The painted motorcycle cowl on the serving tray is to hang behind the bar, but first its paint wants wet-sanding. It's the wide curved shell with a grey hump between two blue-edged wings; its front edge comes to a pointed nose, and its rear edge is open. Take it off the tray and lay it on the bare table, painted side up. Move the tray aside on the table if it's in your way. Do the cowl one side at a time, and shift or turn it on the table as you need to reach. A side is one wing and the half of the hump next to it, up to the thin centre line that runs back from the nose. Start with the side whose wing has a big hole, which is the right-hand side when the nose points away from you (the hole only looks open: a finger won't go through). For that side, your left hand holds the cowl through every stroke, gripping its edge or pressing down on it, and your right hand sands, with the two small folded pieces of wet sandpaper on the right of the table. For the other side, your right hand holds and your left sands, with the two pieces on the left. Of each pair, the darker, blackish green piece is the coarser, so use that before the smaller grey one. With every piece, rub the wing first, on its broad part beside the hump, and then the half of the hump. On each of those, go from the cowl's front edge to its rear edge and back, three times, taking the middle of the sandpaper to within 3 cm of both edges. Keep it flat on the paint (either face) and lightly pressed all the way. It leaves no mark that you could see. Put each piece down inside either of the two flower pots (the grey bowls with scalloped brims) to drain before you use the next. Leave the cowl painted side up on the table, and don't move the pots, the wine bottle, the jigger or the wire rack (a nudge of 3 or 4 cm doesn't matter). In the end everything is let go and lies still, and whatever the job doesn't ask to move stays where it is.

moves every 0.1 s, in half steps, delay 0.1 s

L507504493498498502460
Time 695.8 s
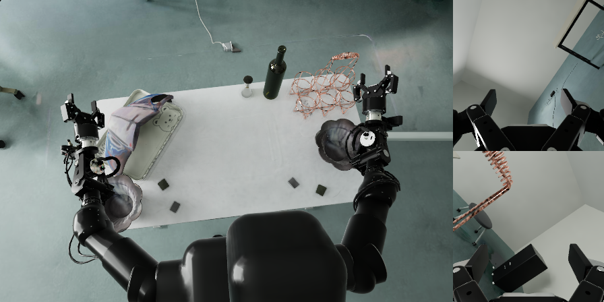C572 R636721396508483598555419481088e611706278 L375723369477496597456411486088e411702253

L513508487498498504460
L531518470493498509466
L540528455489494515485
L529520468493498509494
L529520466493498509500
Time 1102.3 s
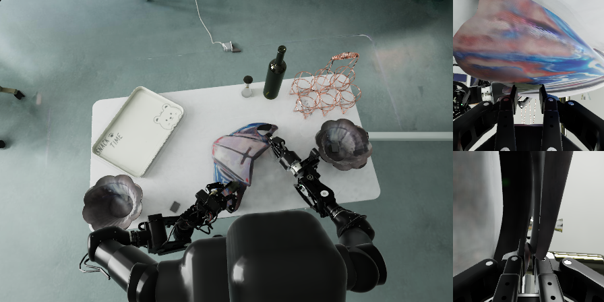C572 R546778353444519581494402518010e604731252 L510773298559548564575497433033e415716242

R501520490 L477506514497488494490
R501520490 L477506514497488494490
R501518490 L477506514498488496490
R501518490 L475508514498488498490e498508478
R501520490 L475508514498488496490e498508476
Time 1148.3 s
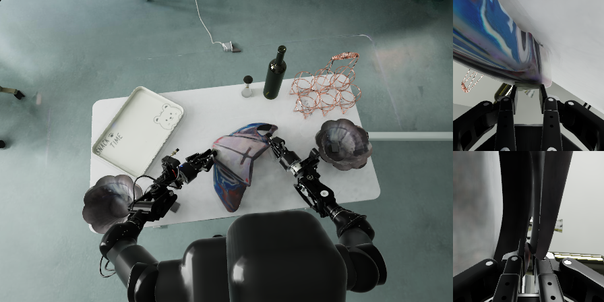C572 R546778352443518580494402518010e604731252 L490777333565531569570441460033e423723243

R503518492
R503520492 L500500500
R503520492 L502502500
R503518492 L500502500
R503518492
R503520492
R501520492
R503518492
R503518492
R503518492
R503520492
R501520492
R503518492
R503518492
R503520492
R503520492
R503518492
R503518492 L500504500
R503520492
R503520492
R503518492 L500504498
R503518492 L500504498
R503520492 L500504498
R501520492 L500504498
R503518492 L500504498
R503518492 L500504498
R503520492 L500504498
R503520492 L500504498
R503518492 L500504498
R503518492 L500504498
R503518492 L498504498
R501520492 L504498494500502498490
R501520492 L509492493500506498490
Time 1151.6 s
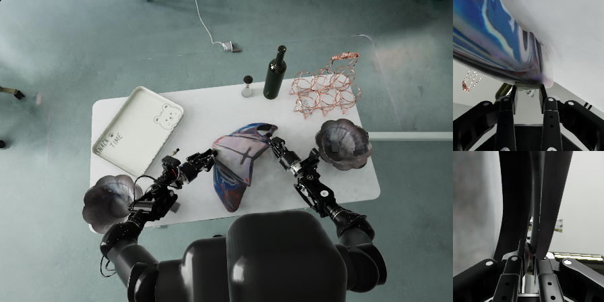C572 R546778352443518580494402518010e604731252 L490777333566530569570441459033e423723243

R503518492 L513490489503506506490
R503518492 L519486488507506515490
R503520492 L521486488509506517490
R501520492 L517488487508506519490
R503518492 L515490487506506519490
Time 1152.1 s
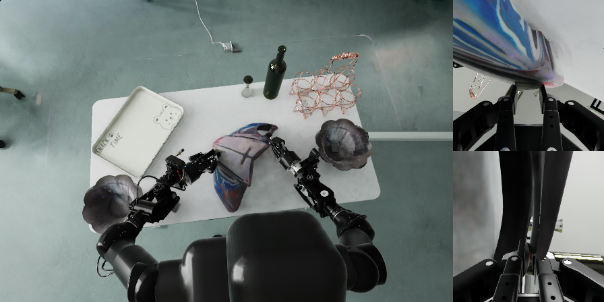C572 R546778352444518580494402518010e604731252 L494775332566533568573450453033e421721243

R503518492 L517490487507506517490
R503520492 L515494489507506517490
R501520492 L515494489505504516490
R503518492 L515494489503504512490
R503518492 L517492487501506510490
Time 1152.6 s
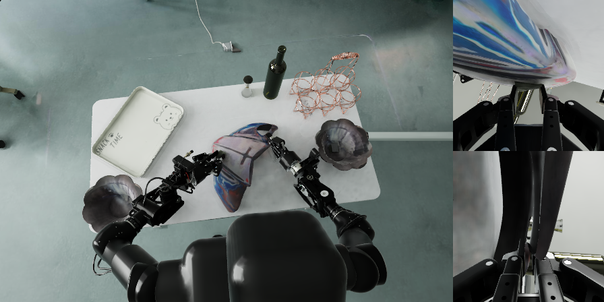C572 R546778352444518580494402518010e604731252 L498772329563539567577465447033e419719243

R503520492 L513496491501504510490
R501520492 L517494489501504508490
R503518492 L515496491501504508490
R503518492 L515496489501504506490
R503520492 L515496489500504504490
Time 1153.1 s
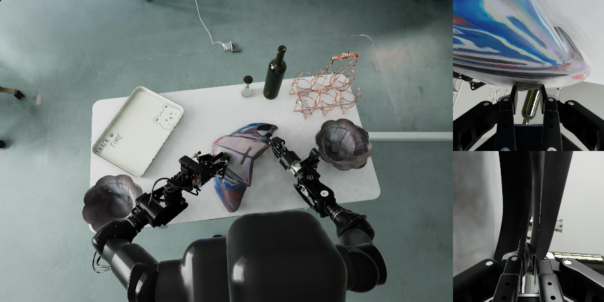C572 R546778352444518580494402518010e604731252 L502771327563542565577472444033e419718245

R501520492 L515496489500504504490
R503518492 L517496489502504504490
R503518492 L517496489501504506490
R503520492 L515498489501504506490
R501520492 L517498489501504506490
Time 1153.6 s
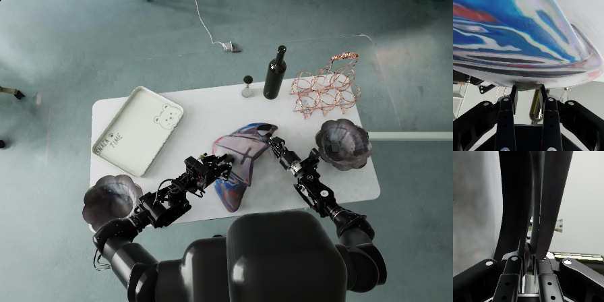C572 R546778352444518580494402518010e604731252 L507770324563544563576476440033e420718246

R503518492 L515498491501504506490
R503518492 L517496487501504506490
R503520492 L515498489503504506490
R501520492 L517498489504504504490
R503518492 L515498489503502506490
